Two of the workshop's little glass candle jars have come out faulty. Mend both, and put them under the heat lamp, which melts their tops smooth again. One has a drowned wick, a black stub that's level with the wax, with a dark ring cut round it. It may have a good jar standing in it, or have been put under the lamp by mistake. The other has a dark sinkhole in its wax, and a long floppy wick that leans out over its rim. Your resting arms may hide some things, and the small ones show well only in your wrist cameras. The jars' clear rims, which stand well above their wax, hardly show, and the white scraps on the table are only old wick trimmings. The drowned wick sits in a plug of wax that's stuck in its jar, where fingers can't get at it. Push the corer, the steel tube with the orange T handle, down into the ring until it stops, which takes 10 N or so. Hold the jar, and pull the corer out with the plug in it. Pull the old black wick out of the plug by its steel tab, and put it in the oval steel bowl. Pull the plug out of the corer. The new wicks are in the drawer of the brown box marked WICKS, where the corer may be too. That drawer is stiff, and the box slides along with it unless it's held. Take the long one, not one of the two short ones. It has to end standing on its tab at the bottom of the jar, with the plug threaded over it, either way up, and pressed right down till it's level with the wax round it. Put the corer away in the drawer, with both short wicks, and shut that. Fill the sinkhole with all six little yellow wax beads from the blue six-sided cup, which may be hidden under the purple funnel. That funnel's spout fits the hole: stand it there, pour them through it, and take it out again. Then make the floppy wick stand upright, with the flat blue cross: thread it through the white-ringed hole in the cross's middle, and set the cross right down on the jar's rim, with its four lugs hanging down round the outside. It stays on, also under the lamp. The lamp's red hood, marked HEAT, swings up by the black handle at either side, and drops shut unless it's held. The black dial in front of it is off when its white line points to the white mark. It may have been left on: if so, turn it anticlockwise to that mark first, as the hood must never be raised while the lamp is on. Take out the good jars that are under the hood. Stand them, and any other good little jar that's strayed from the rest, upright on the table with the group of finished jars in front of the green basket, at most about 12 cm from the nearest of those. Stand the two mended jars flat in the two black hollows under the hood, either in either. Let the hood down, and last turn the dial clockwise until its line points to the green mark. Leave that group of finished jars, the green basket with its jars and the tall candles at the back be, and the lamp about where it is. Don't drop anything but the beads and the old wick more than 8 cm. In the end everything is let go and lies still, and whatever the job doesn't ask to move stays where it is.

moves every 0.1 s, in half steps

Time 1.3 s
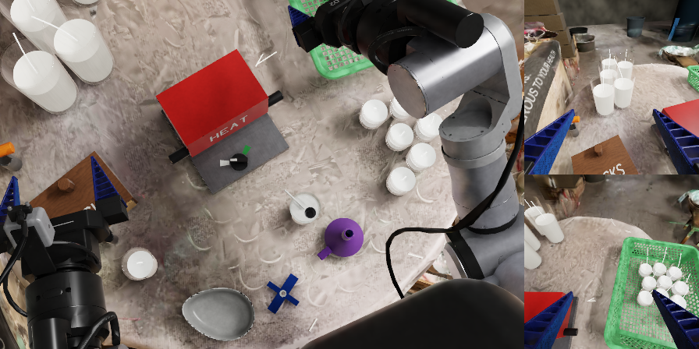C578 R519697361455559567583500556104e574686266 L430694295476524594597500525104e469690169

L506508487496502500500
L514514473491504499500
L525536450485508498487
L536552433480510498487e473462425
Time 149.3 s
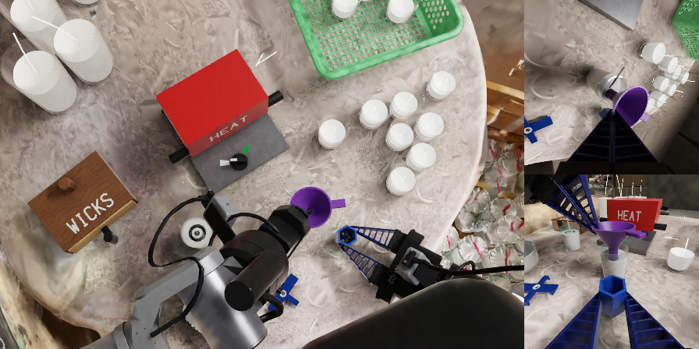C578 R532747279415520548549498587030e624672233 L514736283536581546548442566002e434675214

R504430489521474496500
R506428483530460493500
R499436497532454489500
R490440505532454489500
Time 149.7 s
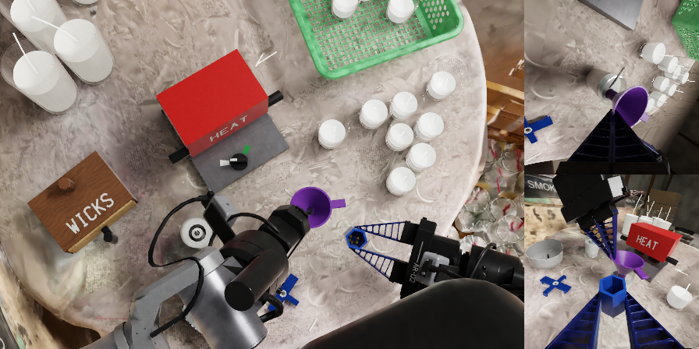C578 R533735276406518530526479594030e632663242 L514736283536581546548442566002e434675214

R482446522531452488500
R479452527525452485500
R470456538528452484500
R466464538528452484500
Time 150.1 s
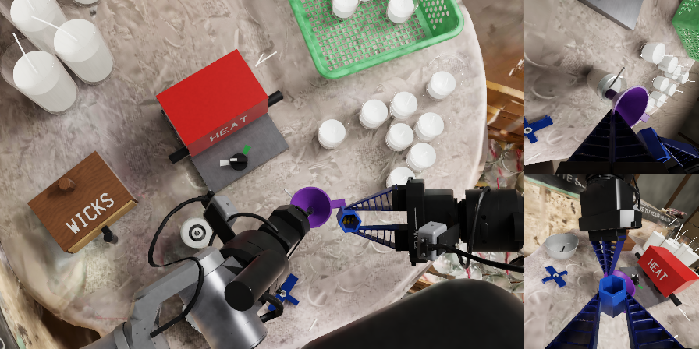C578 R528725283404527496484457589030e632650265 L514736283536581546548442566002e434675214

R453478547531454484500
R445490553534454483500
R447502550539462486500
R452510546544472489500
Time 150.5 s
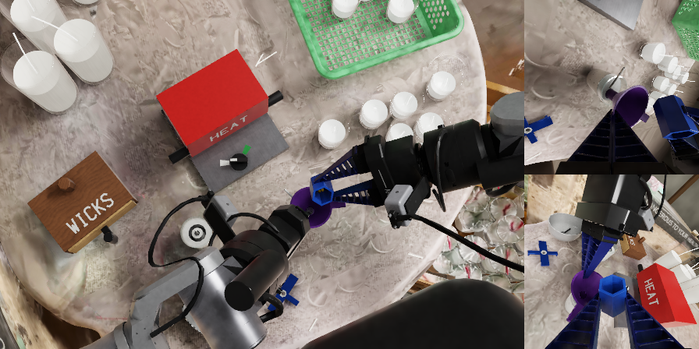C578 R519723292411540478457442569030e623644282 L514736283536581546548442566002e434675214

R471512520547486496500
R488508512553496501500
R499508495552498503500
R499502495552500506500
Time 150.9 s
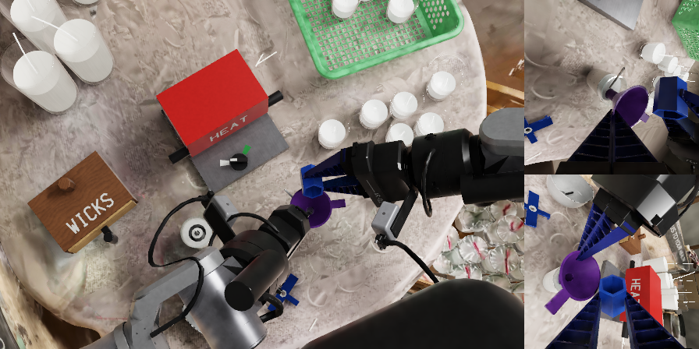C578 R516726295413548489452421539030e624647280 L514736283536581546548442566002e434675214

R500500493548502506500
R501500494545502504500
R499496495539500505500
R499496495535502505500
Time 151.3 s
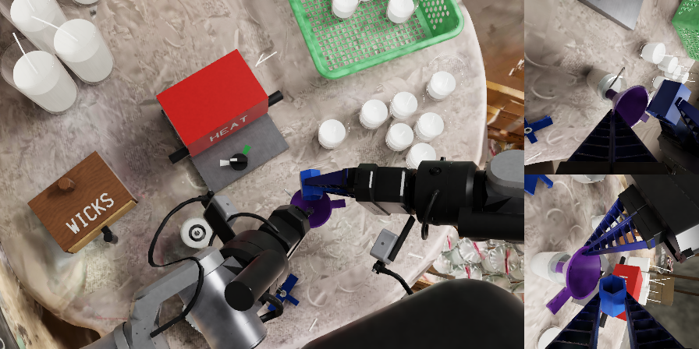C578 R515726294411546506455411509030e629655266 L514736283536581546548442566002e434675214

R501498498533502504500
R502498497528502503500
R501498498528502503500
R500498496527500502500
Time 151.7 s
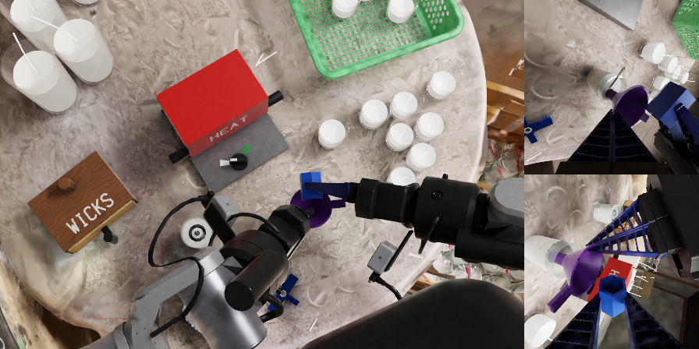C578 R515725294410541518457411485030e630663251 L514736283536581546548442566002e434675214

R500498496524500503500
R502498497526502504500
R503500495528502503500
R505502496527502502500
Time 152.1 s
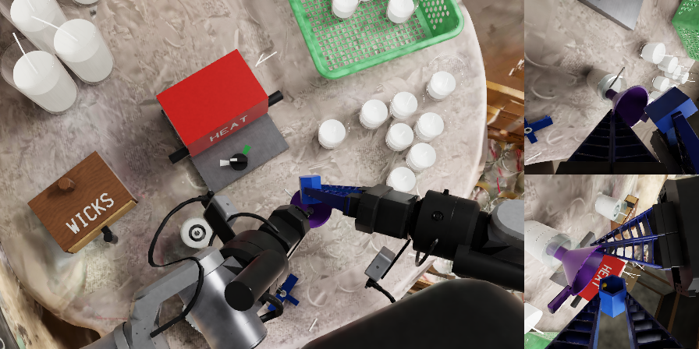C578 R515724293409535525459414469030e627669239 L514736283536581546548442566002e434675214

R504502498529502501500
R503500495533502504500e444540403
R503502495524502503500e446534416
R506504501513502501500
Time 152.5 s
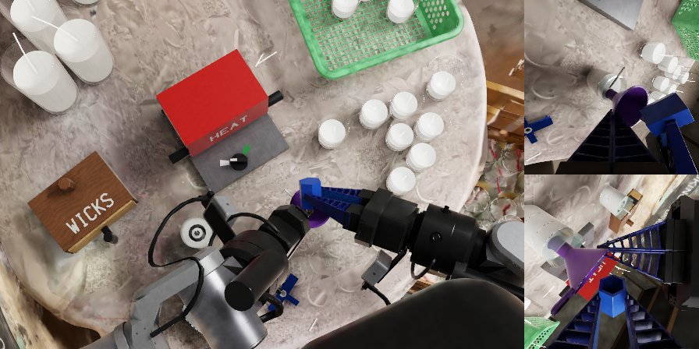C578 R515724291409526532460423450030e618676222 L514736283536581546548442566002e434675214

R505502503507500500500
Re488506486
Re490504489
hold
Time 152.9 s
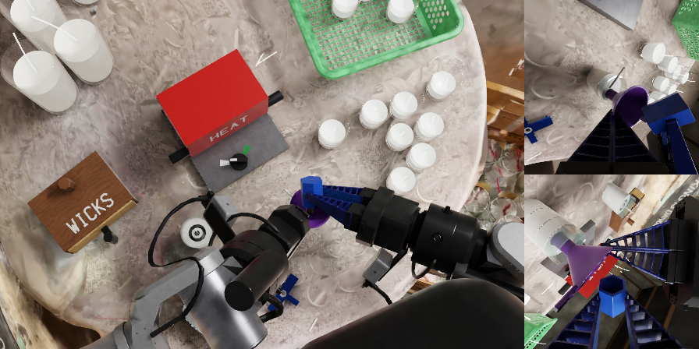C578 R515724292409526532460424449030e615677220 L514736283536581546548442566002e434675214

hold
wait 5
R499500502491500499500
R498500503482500499500
R494498506469500498500e540480554
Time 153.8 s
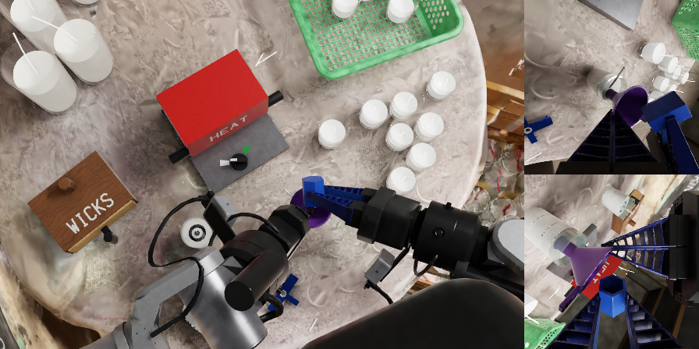C578 R516725292410531530459419459030e620675225 L514736283536581546548442566002e434675214

R494498506455500496500e555466591
R496494507451498496500
R497494505449496495500
R500490504449496495500
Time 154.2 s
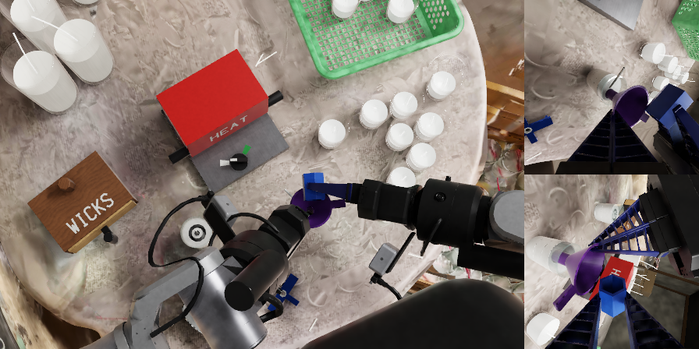C578 R516725294411542516456410493030e630664248 L514736283536581546548442566002e434675214

R501488503451496496500
R504486505449498495500
R509486505448498497500
R521486508452500499500
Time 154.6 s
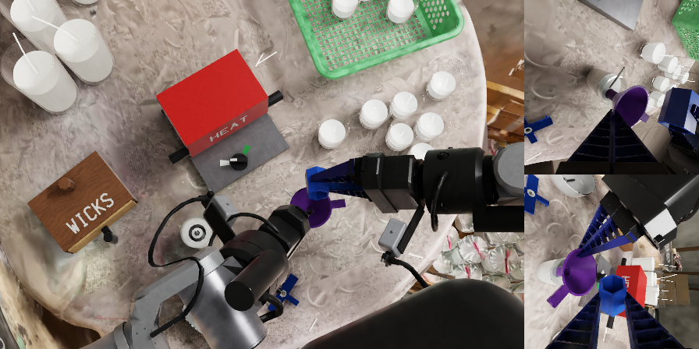C578 R518722294412546497455416528030e631653265 L514736283536581546548442566002e434675214

R530486509451504501500
R551482512453514509500
R570482512456522518500
R569498502456526518500
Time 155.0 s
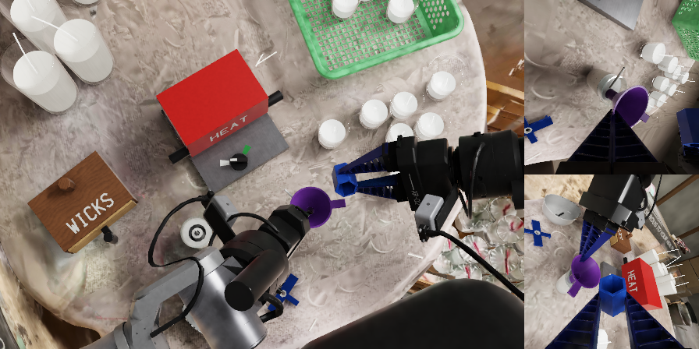C578 R527719295408538490464426557030e633651263 L514736283536581546548442566002e434675214

R554506500456528518500
R536512494458530519500
R530522490459532517500
R521528485460534516500
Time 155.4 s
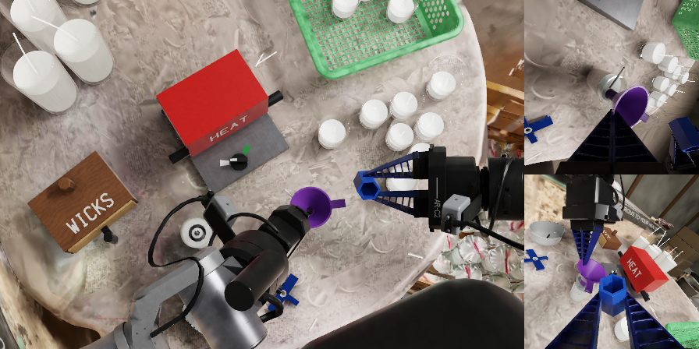C578 R536721293402521504492448585030e634657250 L514736283536581546548442566002e434675214

R516534484460536516500
R511542481463538515500
R507548476464538513500
R495560469463540511500
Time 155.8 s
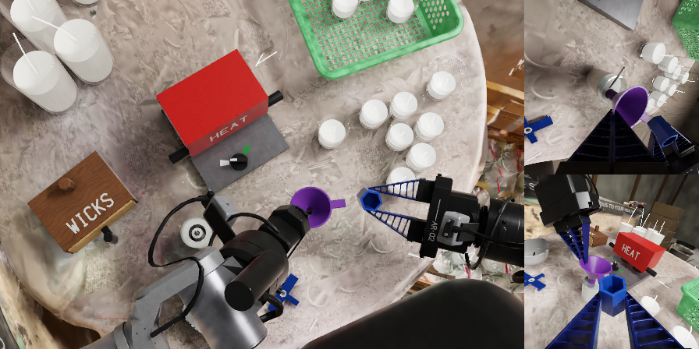C578 R537730290405515527522474594030e630665236 L514736283536581546548442566002e434675214

R488572462464542509500
R474580454465540507500
R465586449466538505500
R473564463479524504500
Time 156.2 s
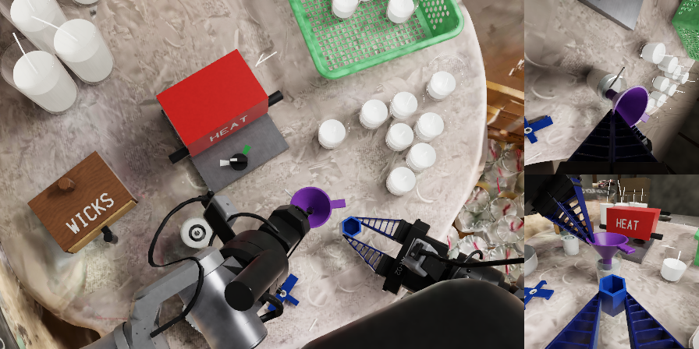C578 R532746281414519548548498588030e620674220 L514736283536581546548442566002e434675214

R487546478490512501500
R498532496
R497522501
R500516504
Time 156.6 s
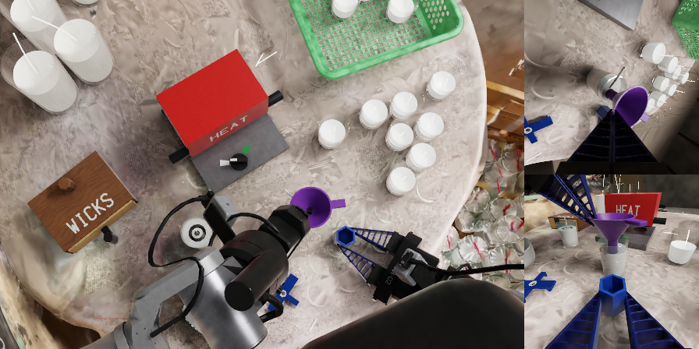C578 R531752279416520551552500586030e615677218 L514736283536581546548442566002e434675214

R498510503
R499504502
hold
hold
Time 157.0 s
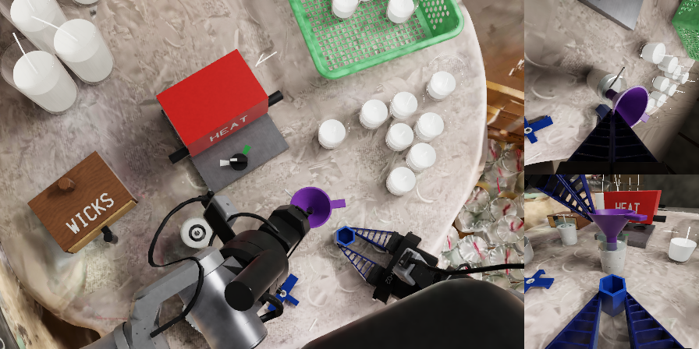C578 R531753279416520551552500586030e614678218 L514736283536581546548442566002e434675214

hold
hold
R497500501500498500519
R499500502500500500519
R500500500500500500512
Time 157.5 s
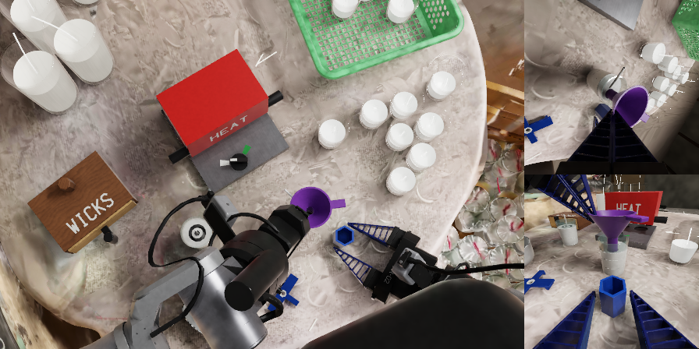C578 R531753279416520550551500586046e614678219 L514736283536581546548442566002e433675215

hold
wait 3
R509490496 L500490500
R517480491 L500482500
R529464483 L502460501
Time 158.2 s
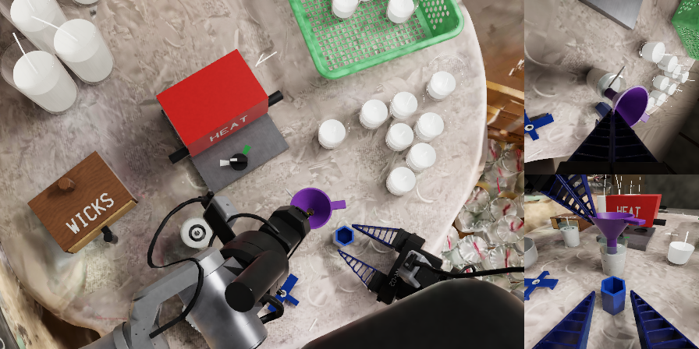C578 R533750277416520550551500586047e617675217 L514734282535582545548443566002e433675215

R539452477499498497500 L501446503
R526452472503488483500 L495440501499496497500
R508454472509480470500 L487444499498492496500
R489458472511472462509 L455456485491478488500
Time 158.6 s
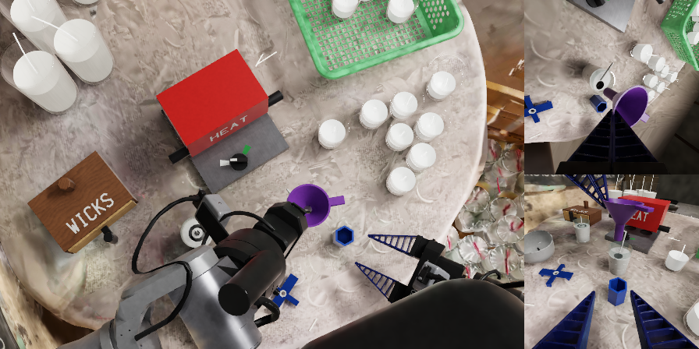C578 R538742272415532542541489591049e628663217 L512723281535582545543443570002e430671214

R479466473511468458509 L428466468485464479500
R465472472511464458509 L413480462481456477500e458492400
R459478471509462459505 L417482459481454474500e465490395
R450480470507460462508 L421490461479452473500
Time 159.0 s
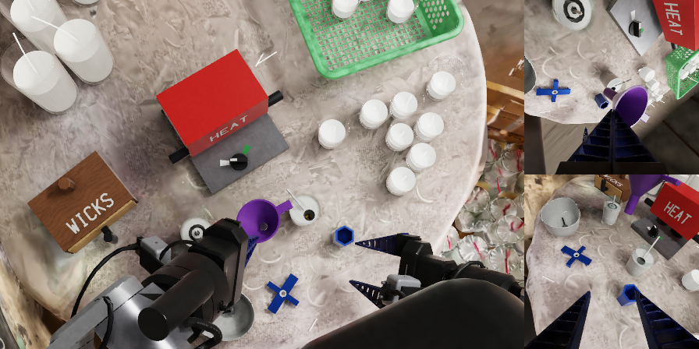C578 R532739266422558523510475596060e636655234 L494719274535582544508450586002e421668197

R445486467507458462506 L424494468481454474500
R442490468503454464508 L431498470481454474500
R444492469499452467505 L433502471478452475500
R447498480500450469508 L441504474478452475500
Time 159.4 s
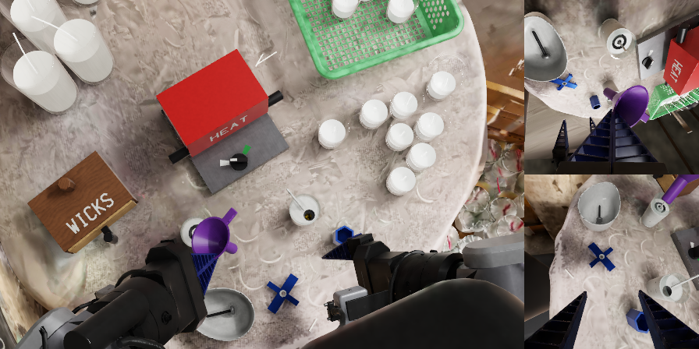C578 R522739259437578499471478593069e626659265 L480719267536582544468467589002e417661181

R449502483498448473506 L442508479479452476500e505486438
R457510498497448475500 L445512479478452475500e511492443
R462518505497448475500 L447514480478452475500
R466524514497448477500 L450514482479452476500
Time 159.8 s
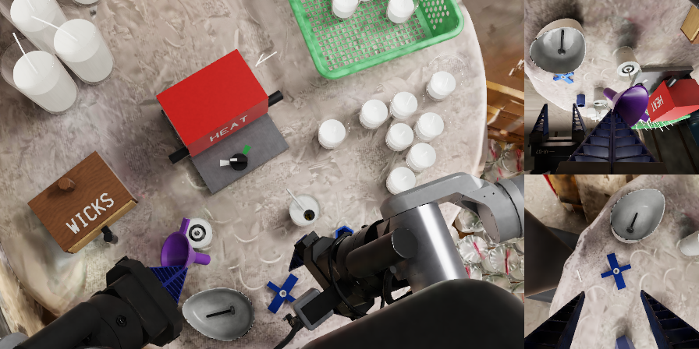C578 R514742256458587474434491575073e604661286 L470722263536583543435490575002e419659170

R468528518496448479500 L452516483479452476500
R479524520498464485500 L455518482478452475500
R485516517499476490500 L457520486478452475500
R498510508500488493500 L462522489481454474500
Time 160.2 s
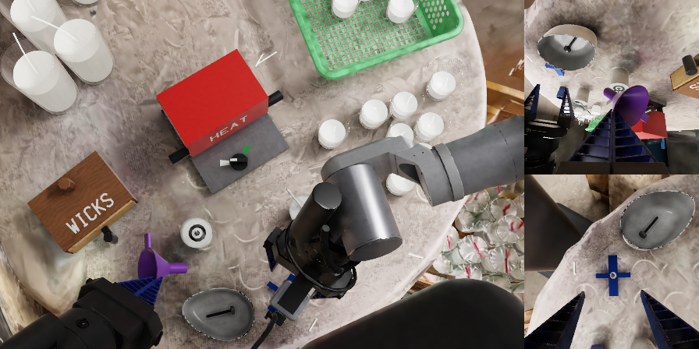C578 R510746258475590463417500556073e588660294 L461726259537583542413514548002e421658164

R499502506 L468524490481452474500
L473530491478452475500e526526483
L480530495478454475500e530532490
L486534501479452473500
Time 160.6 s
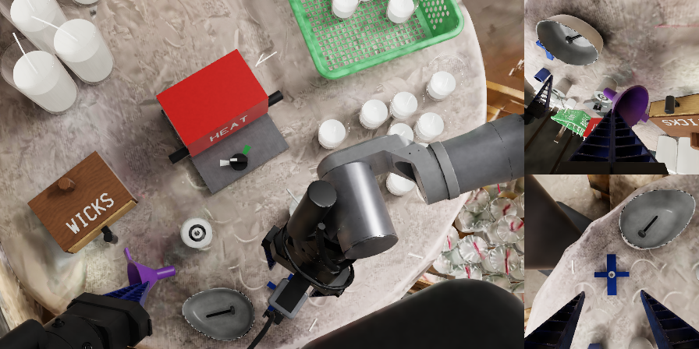C578 R510746258476590463417500556073e587660294 L456732258538582542408537511002e426663161

L492540502481452474500
L498546503479456476500
L504546505481460477500
L503540507489476487500
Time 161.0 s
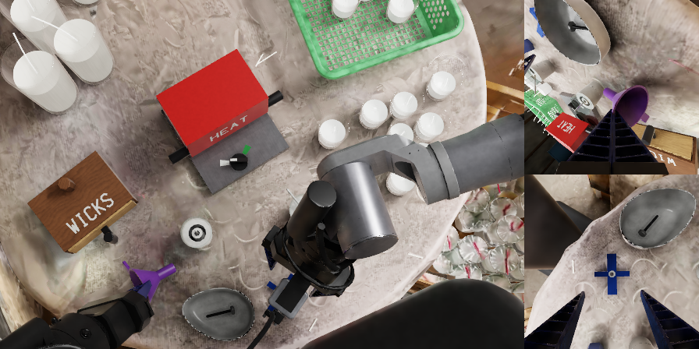C578 R510746259476590464417500556073e587660294 L455741258538582542417551477002e431669161

L502538504496490495500
L501526503
L502518504
L500506504
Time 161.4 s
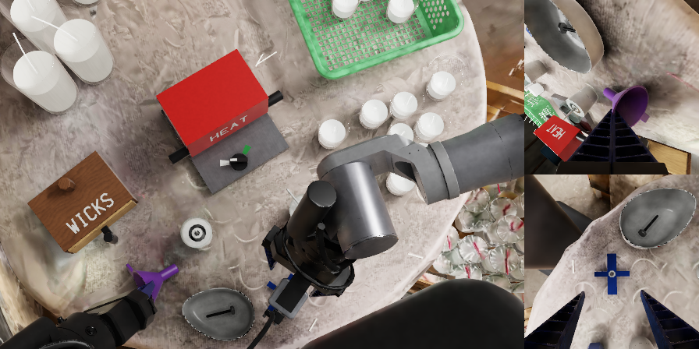C578 R510746259476590464417500556073e587660294 L456746258538582542418551474002e433672162

hold
L501498503
L501498503
L501498503
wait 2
L501498503500500500525
L501498503500500500524
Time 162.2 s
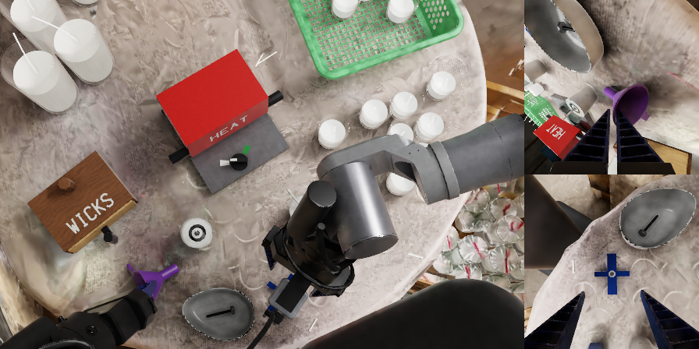C578 R510746259476590464417500556073e587660294 L455746259538582543418551474017e433672162

L499500502500500500516
hold
hold
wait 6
R498508496
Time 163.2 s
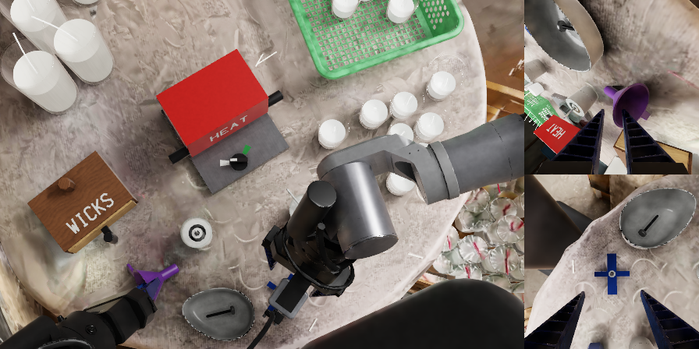C578 R510746259476590464417500556073e587660294 L455746259538582543418551474025e433672163

R496514495
R493530489
R491542483
R492544481
